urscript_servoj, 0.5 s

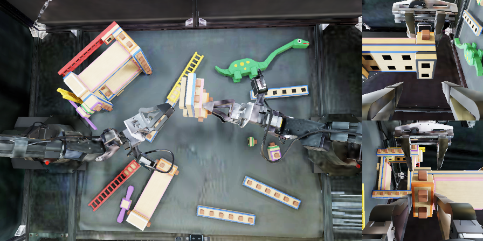R joints -11 -3 53 9 -50 85, 100 -28 217, 28 96 -2, 1 2 100, 31. L joints -6 -6 59 -42 -61 113, 90 74 220, 49 -87 1, -1 -2 -100, 53. Camera -6 5 862, 10 6 -99, 0 -100 -6
servoj([-0.1878, -0.0540, 0.9216, 0.1545, -0.8706, 1.4844]) # right
rq_move(126) # right
servoj([-0.0997, -0.1021, 1.0225, -0.7299, -1.0686, 1.9723]) # left
rq_move(34) # left

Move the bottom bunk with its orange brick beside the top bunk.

servoj([-0.1861, -0.0566, 0.9180, 0.1628, -0.8660, 1.4812]) # right
rq_move(255) # right
servoj([-0.1250, -0.1156, 1.0449, -0.7429, -1.0754, 1.9808]) # left
rq_move(29) # left
